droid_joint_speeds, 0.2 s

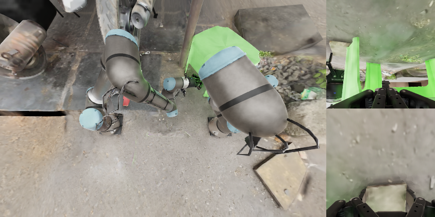R joints 22 -119 158 -120 -83 -153, 211 -500 15, 5 19 -98, -99 10 -3, 80. L joints 11 -47 109 -222 -82 -3, 319 -289 138, 33 -88 -35, 94 35 0, 0. Camera -119 0 770, 32 1 -95, 2 -100 -1

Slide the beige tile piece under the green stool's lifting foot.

[0.04, -0.05, 0.03, 0.02, 0.01, 0.04, 0.55, 0.00, 0.00, 0.00, 0.00, 0.00, 0.00, 1.00]
